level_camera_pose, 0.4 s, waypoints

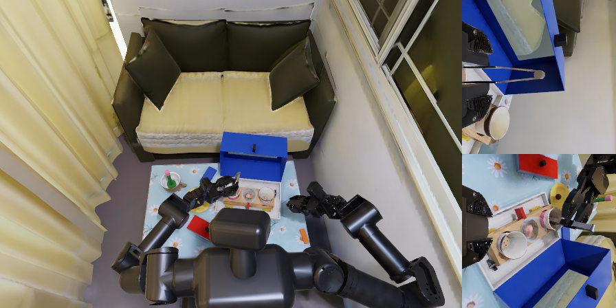R 269 1144 487, -61 70 38, 54 1 84, 0. L 21 1208 619, 81 27 52, 54 0 -84, 23. Camera 1392, 1 84 55, 100 -1 0
R567786372439570538554501584000 L505802405581527552554500416023

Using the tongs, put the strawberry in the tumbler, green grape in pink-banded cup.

R567786372439569538553500585000 L505807404581527552554499416037
